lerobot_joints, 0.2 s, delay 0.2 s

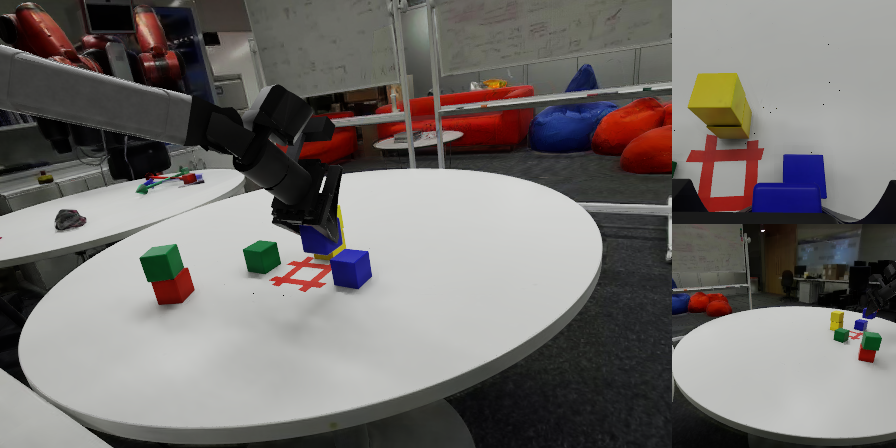R joints -23 124 100 -21 -18 -16, 523 -182 100, 73 2 -68, 1 -100 -1, 47. Camera 45 -583 328, 75 57 -32, 55 -82 -16
{"j1.pos": -23.4, "j2.pos": 124.0, "j3.pos": 99.6, "j4.pos": -21.3, "j5.pos": -18.0, "j6.pos": -16.4, "grip.pos": 64}

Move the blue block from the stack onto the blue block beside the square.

{"j1.pos": -23.8, "j2.pos": 123.9, "j3.pos": 100.7, "j4.pos": -21.0, "j5.pos": -18.0, "j6.pos": -16.3, "grip.pos": 3}
